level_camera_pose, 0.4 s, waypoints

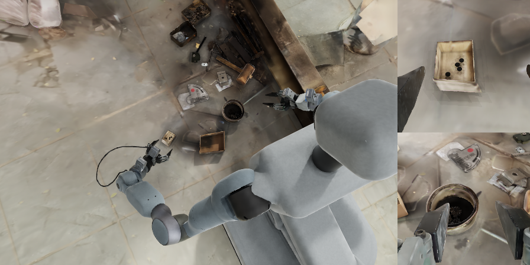R 310 1201 424, -78 57 27, 33 0 95, 43. L -188 1360 232, 46 59 67, 82 -1 -57, 86. Camera 1439, -1 98 21, 100 1 0
R578800356422557527533500595043 L453840308546559567582499443086

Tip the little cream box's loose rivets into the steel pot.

R577800356423557527533500594044 L453853319546559567582499443085
